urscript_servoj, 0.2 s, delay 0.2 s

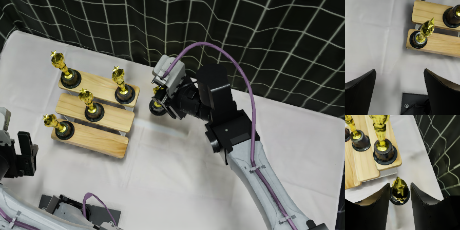R joints 34 88 64 -6 -33 -18, 313 81 195, 29 86 -43, 95 -32 0, 30. L joints 77 52 59 -78 45 62, 129 353 208, 74 7 -67, 11 -99 2, 70. Camera 55 -5 1057, 24 5 -97, 21 -98 0
servoj([0.5871, 1.5437, 1.1120, -0.1077, -0.5842, -0.3131]) # right
rq_move(168) # right
servoj([1.3408, 0.9023, 1.0250, -1.3599, 0.7852, 1.0893]) # left
rq_move(49) # left

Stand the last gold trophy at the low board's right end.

servoj([0.9399, 1.3166, 1.0602, -0.1966, -0.2468, -0.1178]) # right
rq_move(255) # right
